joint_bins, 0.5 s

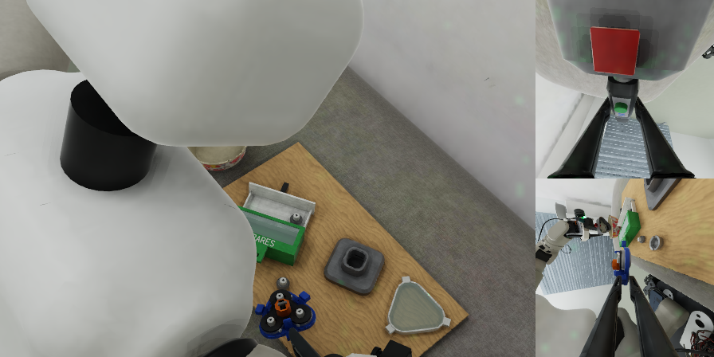R joints 6 -36 25 -9 93 15 40, 141 -76 97, 21 92 -33, 0 -34 -94, 7. L joints -82 56 -117 12 -43 -23 48, 248 330 93, 5 39 -92, -98 -18 -13, 31. Camera -46 -261 819, 34 44 -83, 79 -61 0

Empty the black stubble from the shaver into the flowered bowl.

128 128 128 128 128 128 128 0 125 83 121 133 104 146 221 1
